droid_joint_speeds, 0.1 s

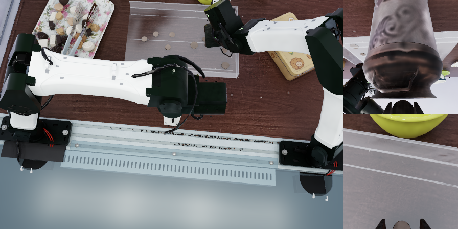R joints 46 117 67 -4 20 25, 377 -99 17, 62 16 -77, 24 -97 0, 35. L joints -87 115 105 -76 -40 96, 133 11 172, 64 -1 -76, 2 100 0, 23. Camera -166 5 817, 30 1 -95, 9 -100 2

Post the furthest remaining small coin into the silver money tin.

[0.00, 0.00, 0.02, -0.03, 0.00, 0.00, 0.63, -0.01, -0.03, -0.05, 0.04, -0.01, 0.02, 0.80]
